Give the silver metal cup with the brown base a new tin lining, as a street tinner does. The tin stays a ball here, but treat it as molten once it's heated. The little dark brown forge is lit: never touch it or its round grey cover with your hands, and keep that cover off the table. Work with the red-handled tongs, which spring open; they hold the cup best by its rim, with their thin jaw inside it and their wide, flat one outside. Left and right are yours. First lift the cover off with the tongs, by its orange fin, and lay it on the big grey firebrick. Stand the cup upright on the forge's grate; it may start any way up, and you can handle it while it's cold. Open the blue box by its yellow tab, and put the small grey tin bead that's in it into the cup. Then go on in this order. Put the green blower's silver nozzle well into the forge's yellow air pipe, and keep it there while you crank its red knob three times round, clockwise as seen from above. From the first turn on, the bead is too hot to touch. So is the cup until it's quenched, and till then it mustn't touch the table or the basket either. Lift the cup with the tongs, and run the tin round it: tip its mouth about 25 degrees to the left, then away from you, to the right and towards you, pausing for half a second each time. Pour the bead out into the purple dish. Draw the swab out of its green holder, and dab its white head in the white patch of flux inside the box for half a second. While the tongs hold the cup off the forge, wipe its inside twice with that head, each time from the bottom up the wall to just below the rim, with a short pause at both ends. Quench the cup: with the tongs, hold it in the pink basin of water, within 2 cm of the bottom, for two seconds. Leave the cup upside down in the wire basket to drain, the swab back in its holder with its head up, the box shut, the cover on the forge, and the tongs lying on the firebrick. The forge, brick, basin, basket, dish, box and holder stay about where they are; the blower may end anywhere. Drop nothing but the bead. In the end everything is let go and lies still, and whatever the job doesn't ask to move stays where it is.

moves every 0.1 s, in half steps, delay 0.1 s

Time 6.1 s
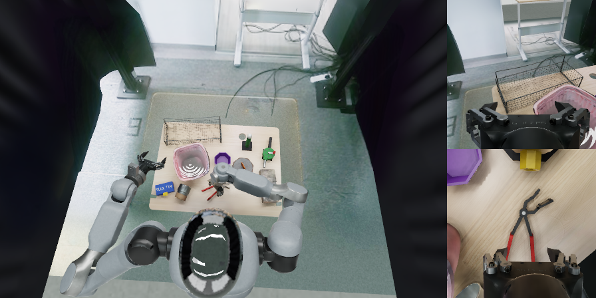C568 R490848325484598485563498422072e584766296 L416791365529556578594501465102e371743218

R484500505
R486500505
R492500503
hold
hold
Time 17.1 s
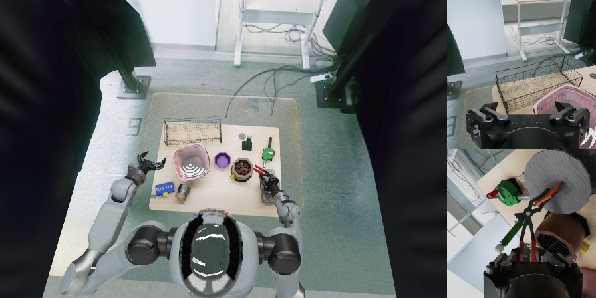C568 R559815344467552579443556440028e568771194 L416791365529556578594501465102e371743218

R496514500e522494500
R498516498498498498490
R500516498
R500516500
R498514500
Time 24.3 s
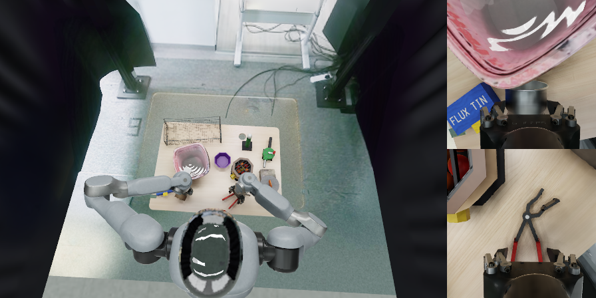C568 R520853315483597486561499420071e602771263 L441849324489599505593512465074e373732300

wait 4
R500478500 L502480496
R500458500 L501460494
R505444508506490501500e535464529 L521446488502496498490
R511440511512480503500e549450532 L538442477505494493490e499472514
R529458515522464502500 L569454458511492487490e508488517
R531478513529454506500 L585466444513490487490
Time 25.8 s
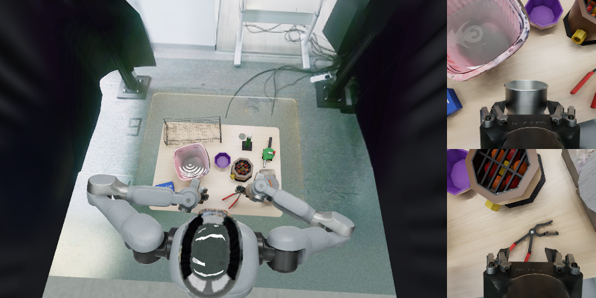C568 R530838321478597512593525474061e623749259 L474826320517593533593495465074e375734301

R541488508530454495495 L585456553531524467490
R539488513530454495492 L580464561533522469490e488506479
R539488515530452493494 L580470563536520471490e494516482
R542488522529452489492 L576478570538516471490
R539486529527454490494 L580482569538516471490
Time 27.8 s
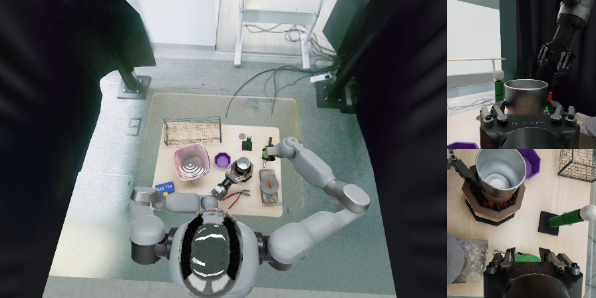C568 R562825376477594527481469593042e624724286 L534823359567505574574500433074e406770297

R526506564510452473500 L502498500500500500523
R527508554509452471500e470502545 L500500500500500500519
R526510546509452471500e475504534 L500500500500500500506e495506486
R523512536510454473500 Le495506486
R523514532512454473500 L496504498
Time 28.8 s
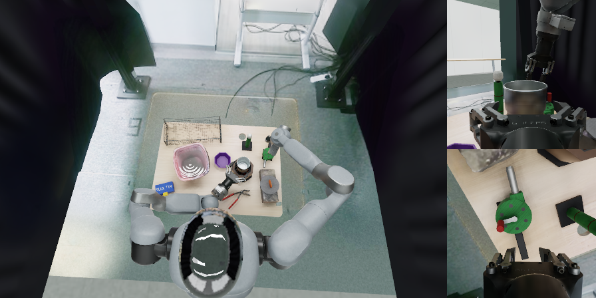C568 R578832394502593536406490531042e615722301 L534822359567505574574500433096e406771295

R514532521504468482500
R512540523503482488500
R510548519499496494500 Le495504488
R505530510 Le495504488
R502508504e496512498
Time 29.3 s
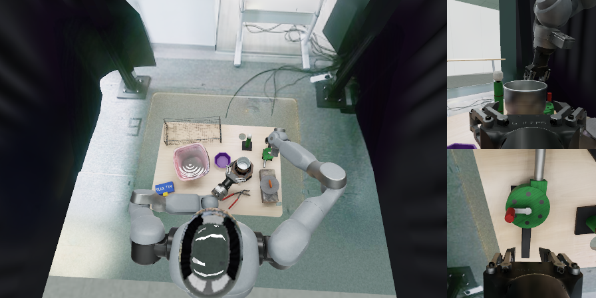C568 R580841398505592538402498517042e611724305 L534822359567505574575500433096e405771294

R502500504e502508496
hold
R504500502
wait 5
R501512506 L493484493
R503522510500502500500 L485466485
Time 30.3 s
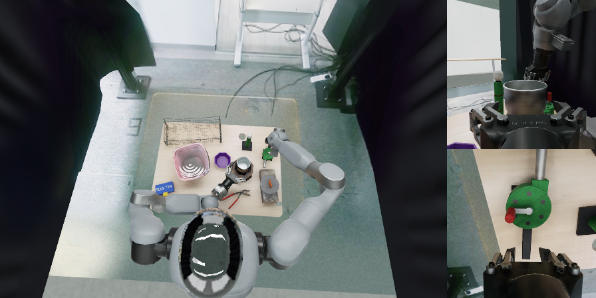C568 R581842399506592538402499518042e609726306 L533821358567506574575500433096e402769293

R501534510 L478438474
R501540512 L475418464
R503536510 L466434461498504500500
R503530508 L456458462e439472471
R501516506 L433498464494502505493e434470458
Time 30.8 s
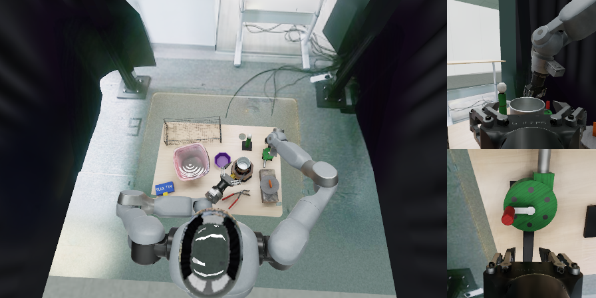C568 R582850402506592538402498518042e606729307 L524808351567507574574501432096e390763290

R498508502 L416526459490502505493
R498502500500500500460 L404536460489500507487
R496502500500500500460 L404538460487500507490
R496502500500500500470 L404534456482498506486
R496502498500500500482 L402532458480494506490e443446451
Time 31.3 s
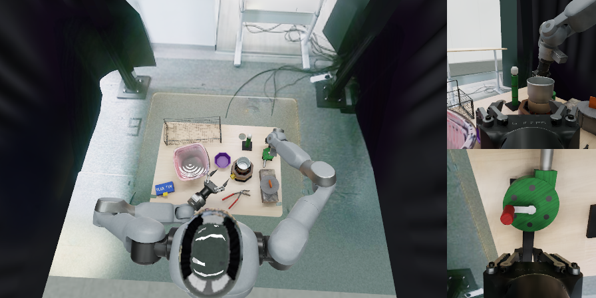C568 R582850402506592538402499518018e605730308 L499817342566519572574498433079e373750280

R496502498500500500482 L404530456478490506486e449446448
R498502498500500500482 L402526458474486506491
L404522460472482506487
R496502498 L408520458470480507491
R496502498 L416520459470478505487
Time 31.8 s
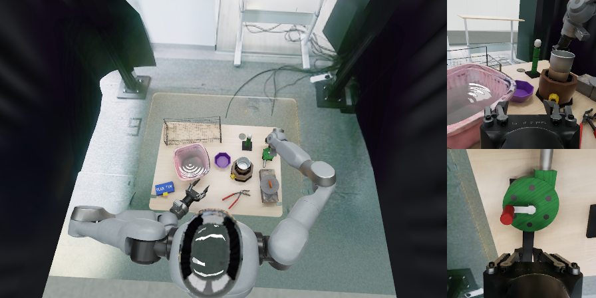C568 R582850402506592538402499518018e605730308 L470825330552543574584488447058e361734270

R496502498 L420518463472478506491
R498502498 L425520464472476506488e482458474
L425520464474474506492e486464475
L429518470476472506488
R496502498 L429522470477472508492
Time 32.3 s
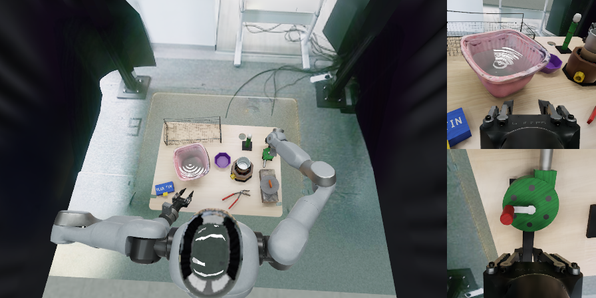C568 R582850402506592538402499518018e605730308 L450831322533562571594484470043e357724266

L431522472481470510487
L431526472483468510491
L433530472487468509486
L433534474491466511490
L429540472491466511484
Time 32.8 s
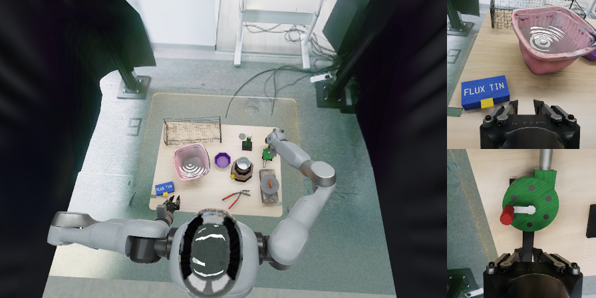C568 R582850402506592538402499519018e605730308 L430839313503574567600492504022e357725264

L427542472493466513489
L436534478497472510489e506528479
L452528480497480506494e502518478
L469516491496490504500
L492506499
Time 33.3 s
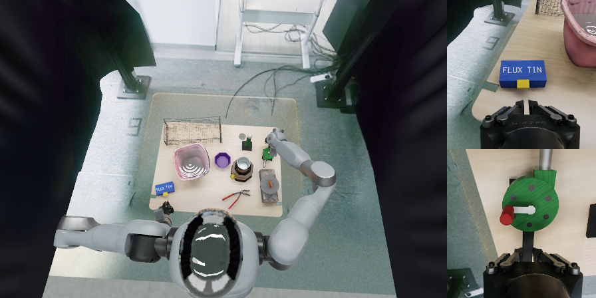C568 R582850402506592538402499519018e605730308 L418845309487576564597498522008e358730262

hold
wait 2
L495518512
L492534525
L488530543
L484524550
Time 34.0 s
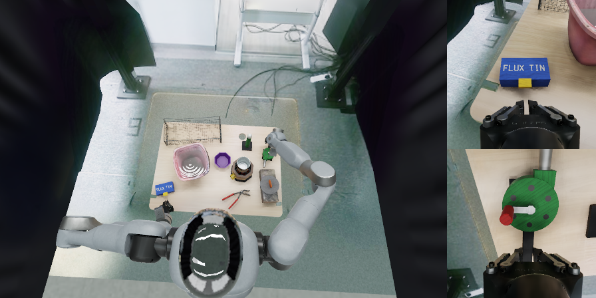C568 R582850402506592538402499519018e605730308 L417850313487577563597498522008e358731262

L488508547
L491496537e497498494
L496474522492500499500e490470495
L495456510484498495500
L506444518481500492500
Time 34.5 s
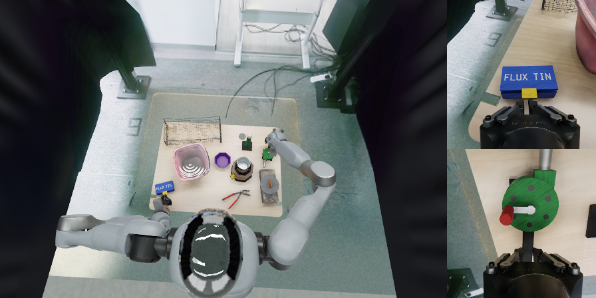C568 R582850402506592538402499519018e605730308 L414848319487581557597500523008e357726263

L506444524479502492500
L503446532481502494500
L501450538481500494500
L498458544479500494500
L494462551481500494500
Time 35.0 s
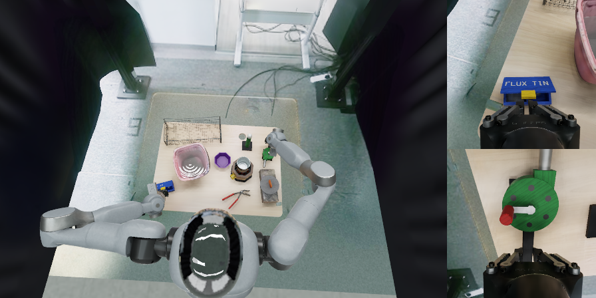C568 R582850402506592538402499519018e605730308 L414837325493592538597499523008e355714265

L487472555481500494500
L485480558480500496500
L483488560482498496500
L485494556484498495500
L483498534492498499500
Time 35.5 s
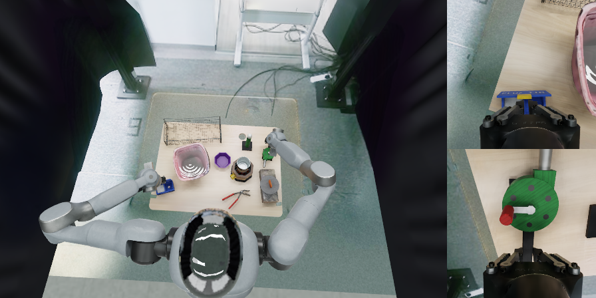C568 R582850402506592538402499519018e605730308 L412832336498598518597498523008e355715267

L491500517
hold
hold
hold
L507502483500498500500
L511500469500496500500
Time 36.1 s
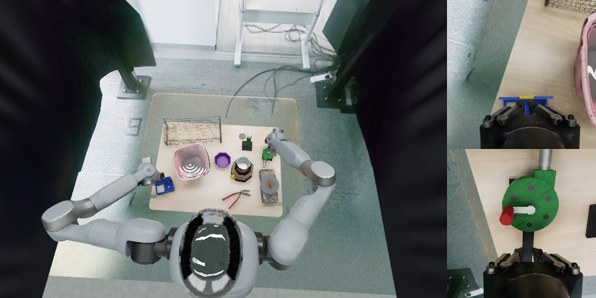C568 R582850402506592538402499519018e605730308 L411832338498598519597498525008e356718269

L521504464496484498500
L525506470494470499500
L528510479496466498507
L529514485496466498507
L523526488500466500512
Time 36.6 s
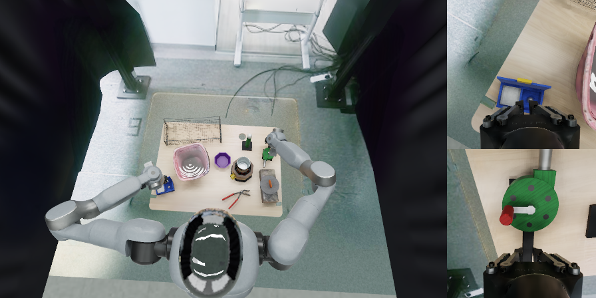C568 R582850402506592538402499519018e605730308 L417834331494599514588498548013e357722270

L517538492504466504509
L513536489502470504510
L515528489502472502506
L503514494502484502500
L501506494
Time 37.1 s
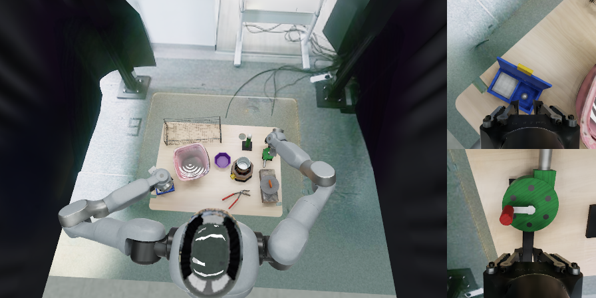C568 R582850402506592538402499519018e605730308 L421841329489598515573498569026e360731272

hold
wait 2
L496520502
L496536504
L496530498
L496524500
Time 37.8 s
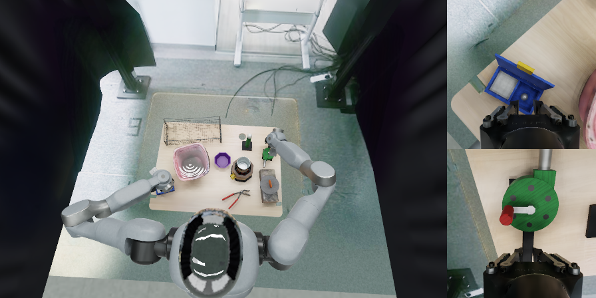C568 R582850402506592538402499519018e605730308 L420846330489598515573497569026e361734272

L496522502
L496522500
L496518500
L498516500
L498516498
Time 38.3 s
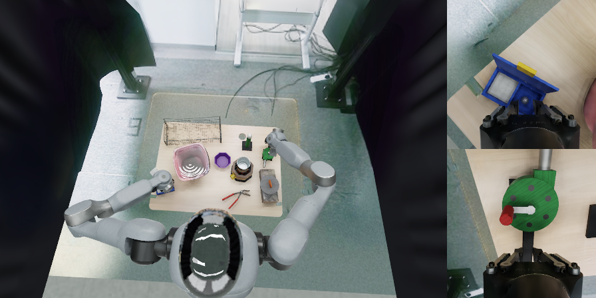C568 R582850402506592538402499519018e605730308 L419851331489598515572498569026e362736272

L498516500
L498516500
L500510500498500500481
L500504498498500500481
L500502498500500500488
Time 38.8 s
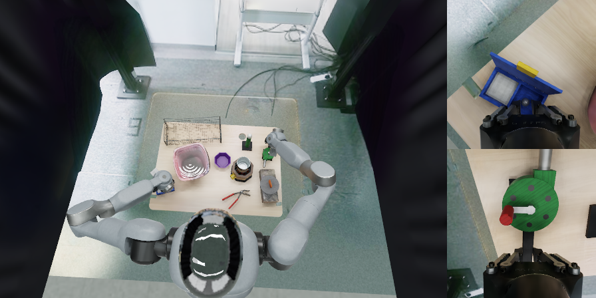C568 R582850402506592538402499519018e605730308 L419853331489598515573498569015e363737273

L500500500500500500493
L500500500500500500493
L500500498500500500493
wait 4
L504480496
L507458493
L523438492498504498490
L537428491498508498490
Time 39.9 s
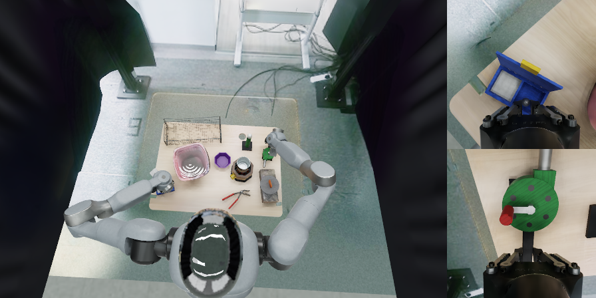C568 R582850402506592538402499519018e605730308 L420847328488598513573500569015e362736273

L571442490498520496490
L600460491493530493490
L614462496495534490490
L611456504499534490490
L609448510501534490490
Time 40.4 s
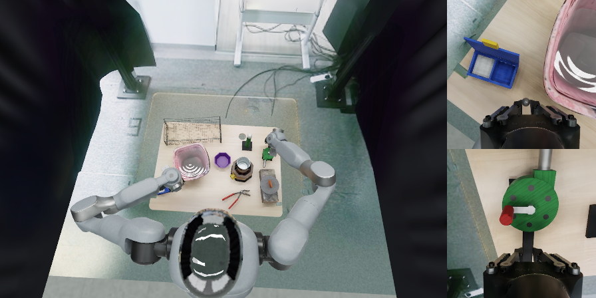C568 R582850402506592538402499519018e605730308 L443835326497599511588498548015e367741280

L604444519503534490490
L599440529507534489490e536510565
L596438536509534491490e536498571
L594438544511534493490
L596442544513532493490
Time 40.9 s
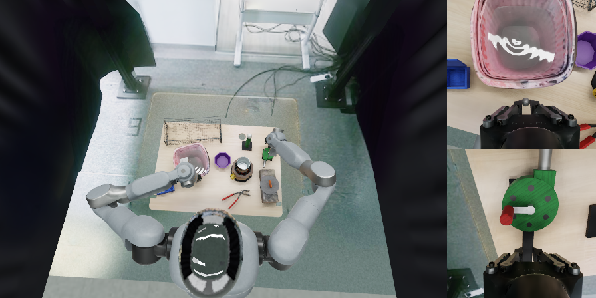C568 R582850402506592538402499519018e605730308 L469820334509598516598488518015e378745296

L595448548514532495490
L593452550514532497490e557480581
L595458552512532499490e564468587
L595464552512534503490
L601476547510536505490
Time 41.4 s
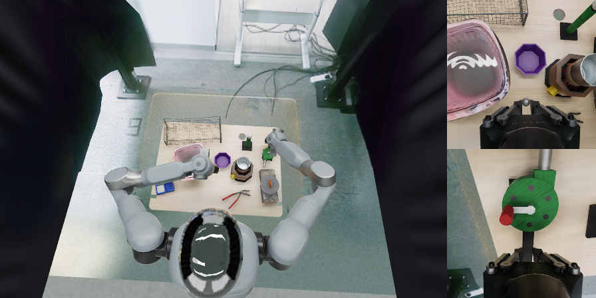C568 R582850402506592538402499519018e605730308 L495808345518596523598485486015e395743314

L603484547510534505490
L604494545509534507490e597458572
L606500541507534511490e603446571
L596502540507532513490
L593506534505530510490
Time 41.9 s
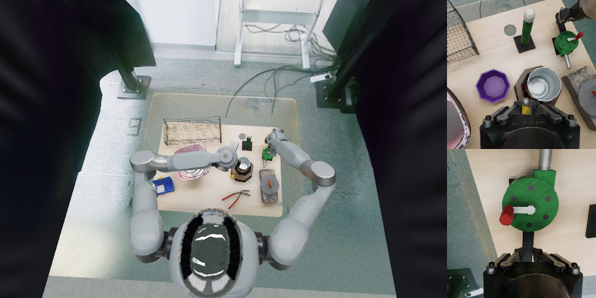C568 R582850402506592538402499519018e605730308 L523806354519595523588494453015e419737330

L565524526503520508490e571466526
L538540521503510506490e546466520
L510560517
L501570508
L496570500
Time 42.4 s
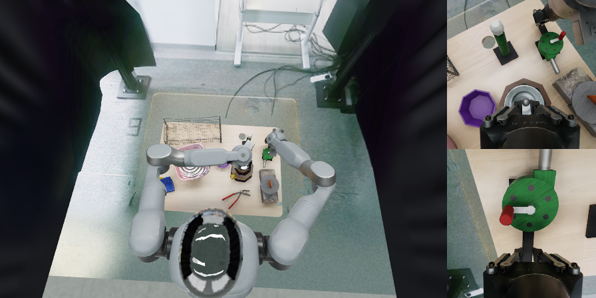C568 R582850402506592538402499519018e605730308 L533818359518596523583498444015e432734334

L498558498e509486507
L500528502e507472511
L495504510
L501496506500500500514
L500496502500500500513
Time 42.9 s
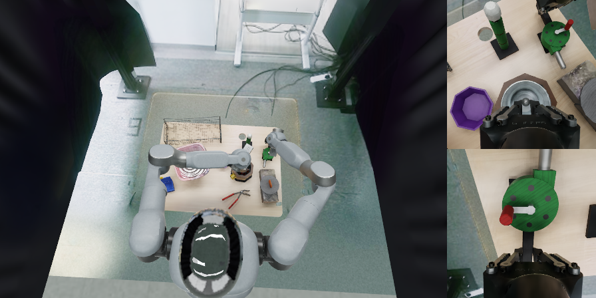C568 R582850402506592538402499519018e605730308 L533825358518596522583498444016e433734334

L500496504500500500510
L502496504
L502496504
L502496502
L500496502
L500496502
L502496502
L502496502
L502496502
L502496502
L502496502
L500498502
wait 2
R502480500 L500478502
R502458500 L500456502
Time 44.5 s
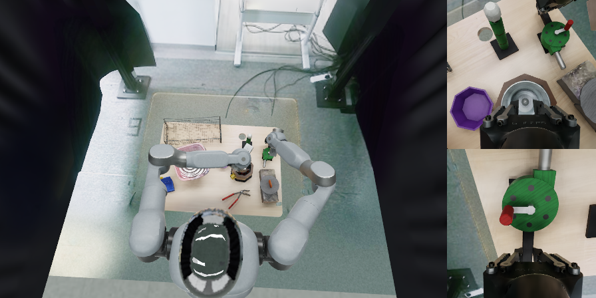C568 R581850401505593537402498518018e606729307 L532824358517596522583498444026e433731335

R506426501502498500490 L502428504e494436521
R510400505504496498490 L500414500e492420523
R498412472498480496490 L479430492506506495500
R483430441493464495490 L458458476507510491500
R484446415491458493490 L430490452509516489500e396472485
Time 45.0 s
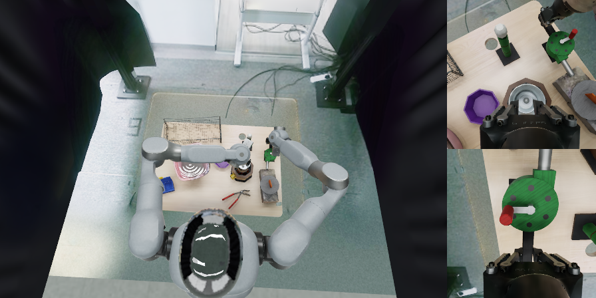C568 R579835391502594533400501503018e614720302 L528808357521595524581497442026e423720336

R484448409491456493490 L416502439511520485500e375474471
R480450407492454495490 L401514428509522487500
R476450408492454497490e535436461 L403514426509520485500
R470454408494454497490e529436465 L403516426507520485506
R468454412496452496490 L402518430507518487506
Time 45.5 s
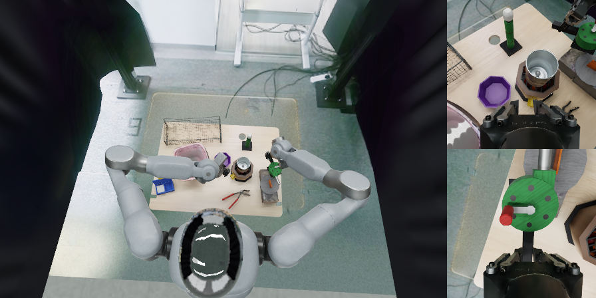C568 R572826364495598521409504460018e624707292 L504809345538587530569494428028e391717321

R456460412494452499490 L400518437507514489507e380476396
R452464414496452498490e500426496 L400520437505512490500e391468383
R443468421498450498490 L399516443505508492505
R435472423496450500490 L397518445505506493500
R425480428496450502490 L400520439506506495500
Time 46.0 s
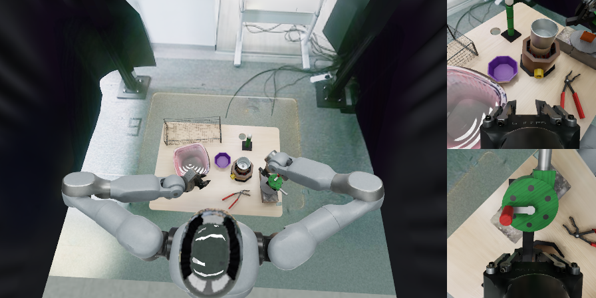C568 R558820339487599509436499423018e624694292 L477813332549581533561495421036e363710290

R422484435498450502490 L398520439506504495500
R412492439498450502490e447454565 L404518440506504495500
R405496446498452504490e429450581 L405518442506502495500
R406502458500452502490 L426514454504502496505
R402510462500452504490 L441516467502502498505
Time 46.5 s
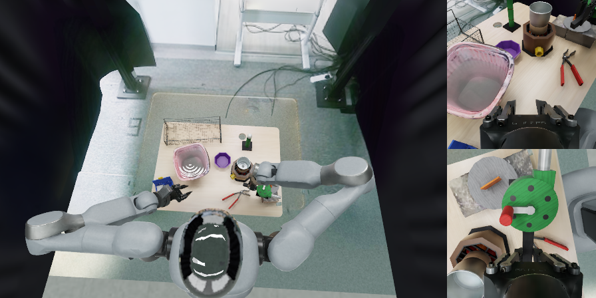C568 R533821320483598497480493402018e608688308 L453817319554576536557498418039e353701257

R393516471499454508490e395488586 L473508486
R392522479499456508490e379484585 L487508493e500492502
R397528497503458506490
R394534503501460510490
R389538512501462512490
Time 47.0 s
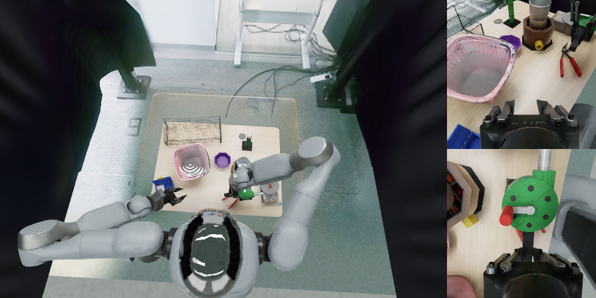C568 R506829313479597485521489403018e582691325 L450818317555575536556499417041e353698251

R391542522503464512490e407544538
R390544526503466514490
R390546530503468516490
R396544529504468518490e447574511
R402542529504470518490e462580503
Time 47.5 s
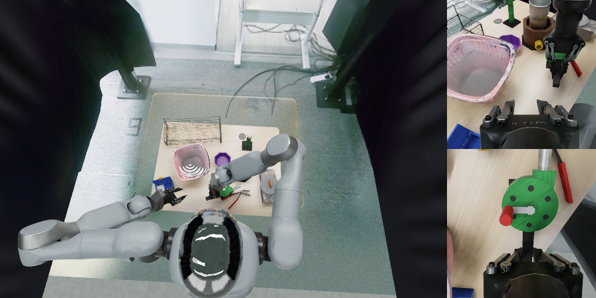C568 R481841314474594477550493414018e564703332 L450818317555576536557499418041e353698251

R430534526503480514490
R456526528505486510490
R495524535505494506490e519542492
R517524539e545546488
R513510533
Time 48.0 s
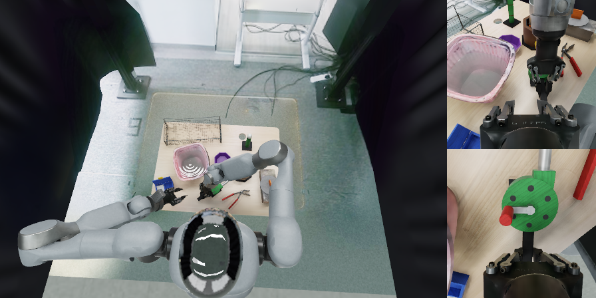C568 R474850317471592474561496421018e560716332 L450818317555576536557499418041e353698251

R498496526
R498496524
R498496524
R499496516
R499496510
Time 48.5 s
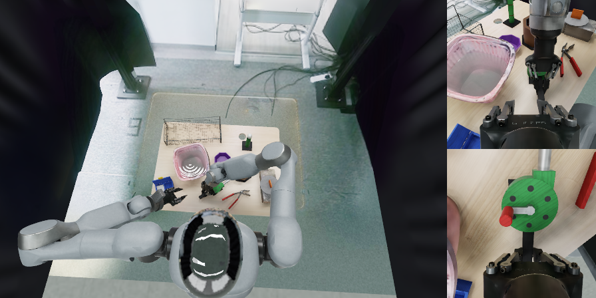C568 R474850319470592475560497420018e563718331 L450818317555576536557499418041e353698251

R497496508
R497496508
R497496508
R497496506
R497496506
R498496504
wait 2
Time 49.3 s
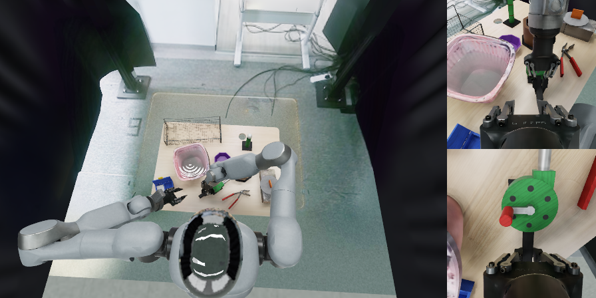C568 R474850320470592475560498420018e564718331 L450818317555576536557499418041e353698251

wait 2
R508502503500498500490
R516504505498498498490
R525506510e531522491
R523504516e541528486
R511502507
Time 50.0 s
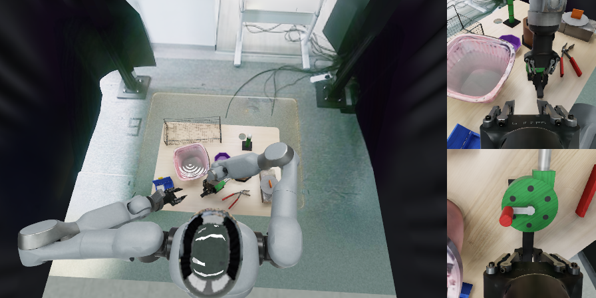C568 R478850322471592474561497421018e566720330 L450818317555576536557499418041e353698251

R509502507
R511502507
R515502511e523516490
R515502511e525518490
R511502511
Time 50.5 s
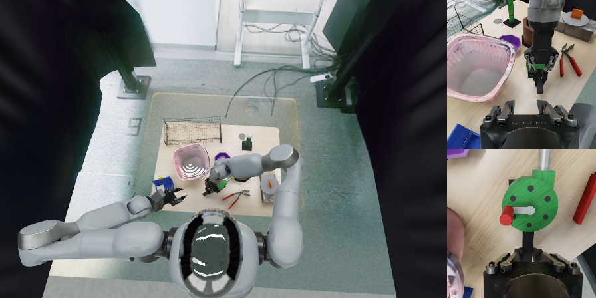C568 R480850324471592474561497421018e571722328 L450818317555576536557499418041e353698251

R513502509
R510502505
R508502503
R504502500
R504502500
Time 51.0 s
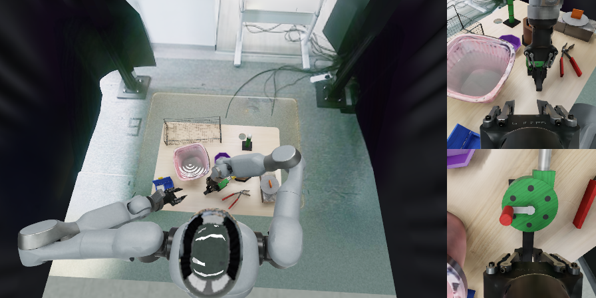C568 R481850325471592474561497421018e573723328 L450818317555576536557499418041e353698251

R504502500
hold
hold
hold
R502502500500500500519
R502502500500500500519
R500502500500500500515
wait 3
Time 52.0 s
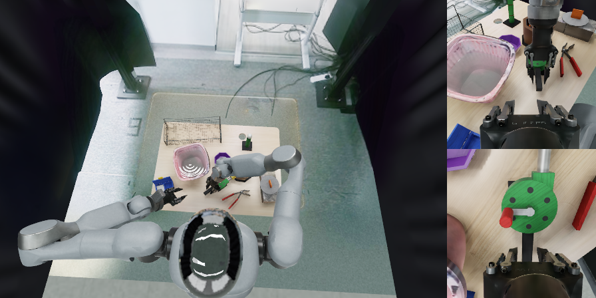C568 R482850325471592474561497420035e574721328 L450818317555576536557499418041e353699252

hold
R498478498
R498458498
R501430506 L510512501
R503416508 L520522502
R521428532504504496500 L538540499
R539446555507508491500 L550554502
